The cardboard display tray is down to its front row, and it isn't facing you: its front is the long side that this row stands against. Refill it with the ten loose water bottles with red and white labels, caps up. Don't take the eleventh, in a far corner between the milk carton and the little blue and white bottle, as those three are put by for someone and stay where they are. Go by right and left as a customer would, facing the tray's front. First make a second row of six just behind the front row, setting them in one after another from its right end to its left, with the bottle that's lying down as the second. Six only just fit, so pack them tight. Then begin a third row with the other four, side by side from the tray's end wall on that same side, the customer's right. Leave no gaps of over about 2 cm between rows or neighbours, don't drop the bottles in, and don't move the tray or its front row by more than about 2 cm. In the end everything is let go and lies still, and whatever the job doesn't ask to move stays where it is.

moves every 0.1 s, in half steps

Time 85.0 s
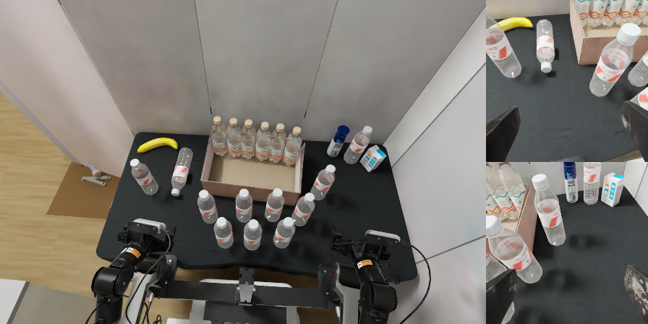C558 R586706316509555583598508484100 L438706319518561577598495480101

L493498516498494502461
L485496531494488504461
L472490555492478506475
L463484574490472506493
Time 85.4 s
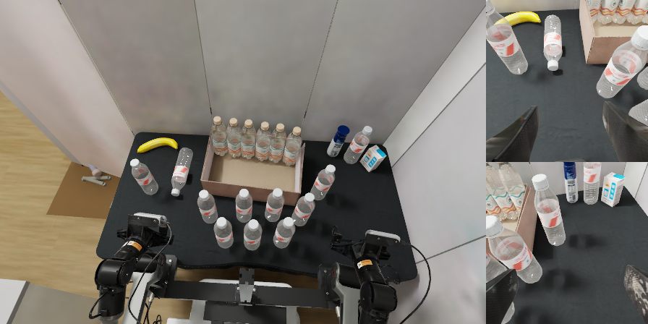C558 R586706316509555583598508484100 L435707323511565575599497488063

L450476594490468506500
L441470607490466506500
L431468619492464504500
L425468627492464502500
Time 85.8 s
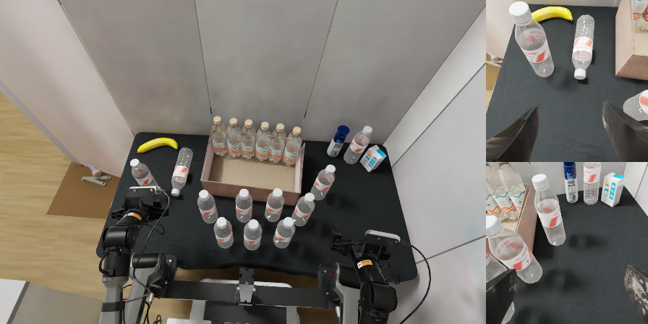C558 R586706316509555583598508484100 L425704339493572569600502509063

L425468623494470498500
L431468619494476496500
L437472607496480496500
L442476597496482496500
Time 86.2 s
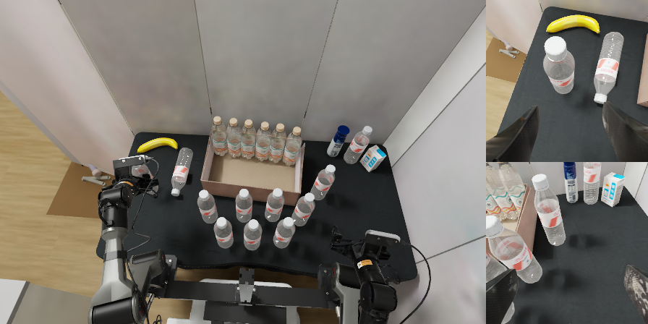C558 R586706316509555583598508484100 L414701357485577562598502522063

L451484580498486496500
L457490570500488498500
L468498555502492498500
L476500543504494498500
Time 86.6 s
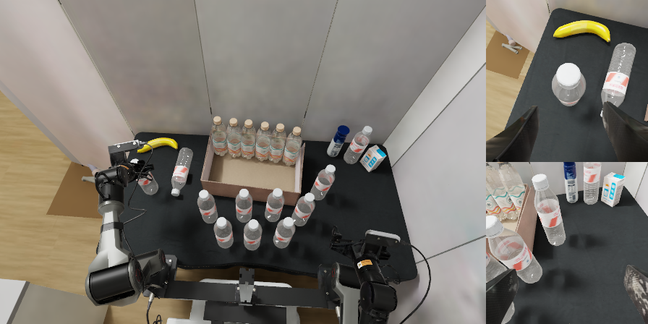C558 R586706316509555583598508484100 L408702367483580558596501527063

L485498529504496500500
L491494520
L495492514
L497492514
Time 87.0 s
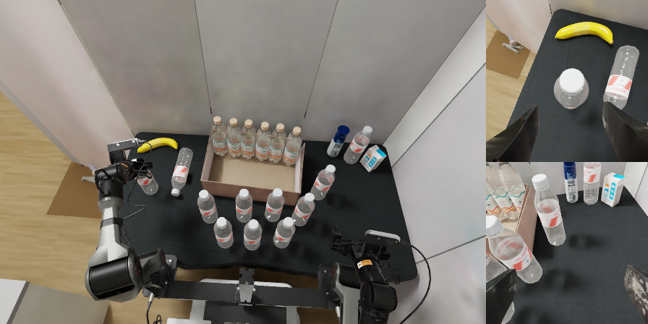C558 R586706316509555583598508484100 L407703368483580558596501528063

L497492512
L497492512
L495492512
L495492512
L497492512
L497492512
L497492512
L497492512
L497492512
L493500526
L492510538
L488522551506498500500
L486528557508498500500
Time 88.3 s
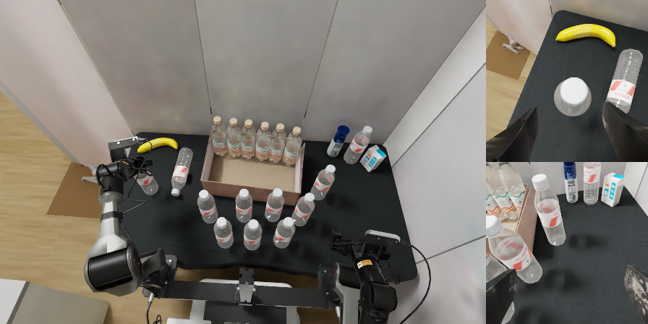C558 R586706316509555583598508484100 L405705373482579558596501529063

L488530553506498500500
L492532542
L495526532
L497520526
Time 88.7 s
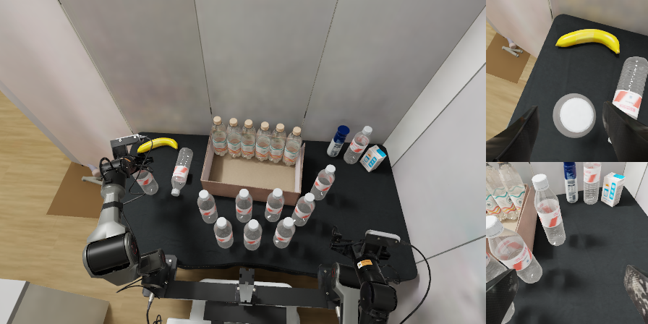C558 R586706316509555583598508484100 L404710378482579559596500529063

L501512518504500498460
L503506512504500498460
L502504508502500500460
L502504508502500500469
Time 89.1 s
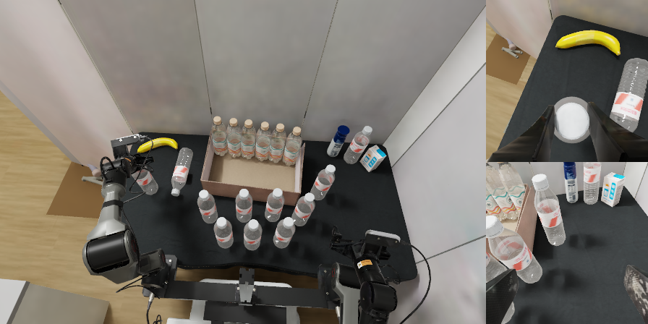C558 R586706316509555583598508484100 L403711379481578559596500529032

L502502508502500500469
L502502508502500498469
L501478514508500500490
L499452520514500503490
L511418520516504503490
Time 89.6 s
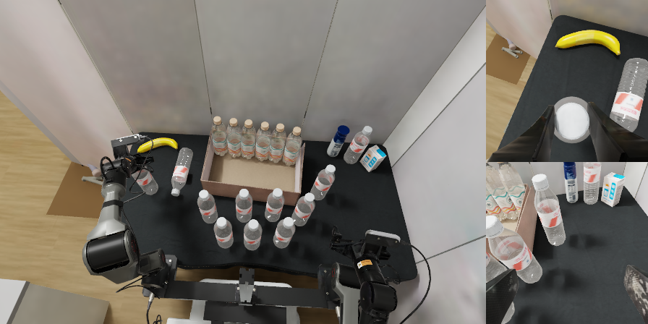C558 R586706316509555583598508484100 L404711379482579559596500529032

L523382519516508503490
L563358529518516503490
L596346540522526505490
L622354545524530501490
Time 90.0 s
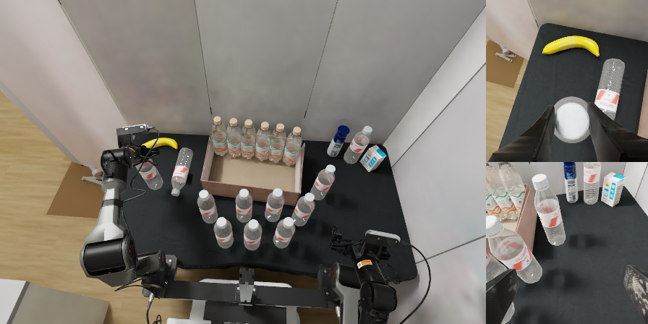C558 R586706316509555583598508484100 L415697381488579560598501519032

L630364540522530499490
L636374538520530497490
L638380538518530497490
L640388538518530497490
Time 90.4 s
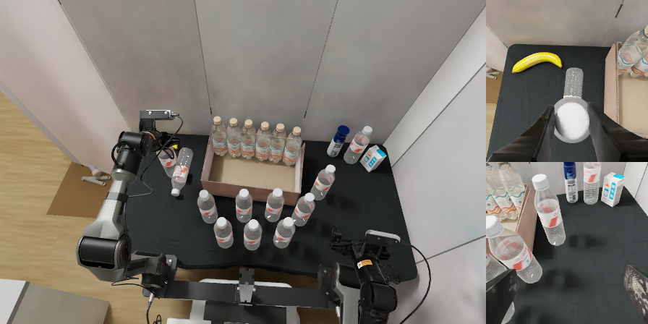C558 R586706316509555583598508484100 L437683386499579562600501500032

L644394538518530495490
L648406538518530489490
L654416539517528485490
L650452545517528485490
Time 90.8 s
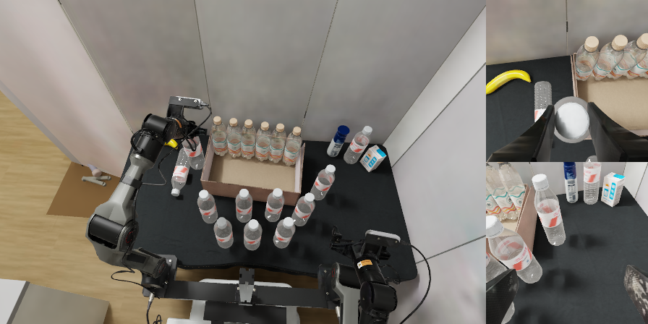C558 R586706316509555583598508484100 L461676391511578561598499483032

L646482550517526485490
L617522559520524491490
L593544568524522495490
L565546569526518499490
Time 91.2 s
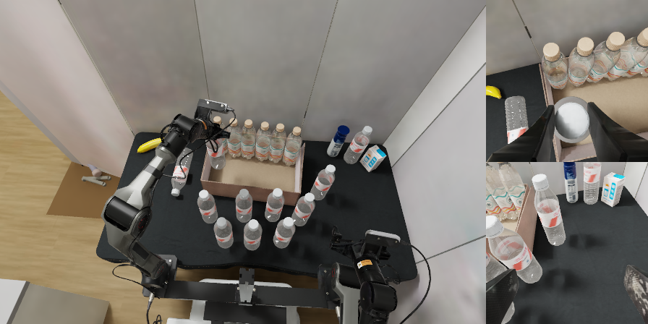C558 R586706316509555583598508484100 L478689398519579559596499471032

L547542566528516501490
L529520565528512501490
L517500565528510497490
L503478562526506493490
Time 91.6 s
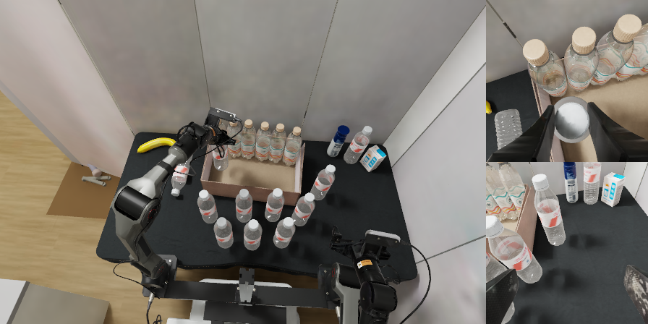C558 R586706316509555583598508484100 L481704405518578559593505465032

L491464560526504491490
L482458553524502491490
L482458545522502491490
L492460536522502491490
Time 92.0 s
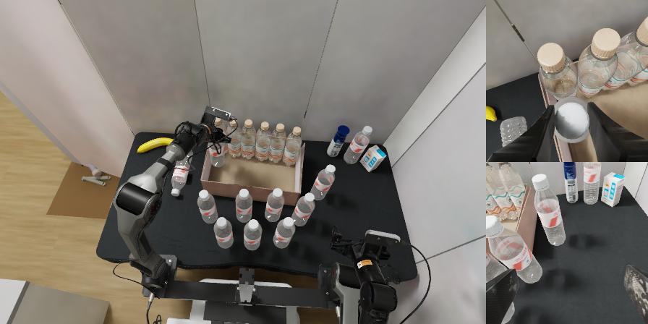C558 R586706316509555583598508484100 L476707410519577561593505465032

L495464532520502491490
L499470528518502493490
L499474524516502495490
L499482518512502495490
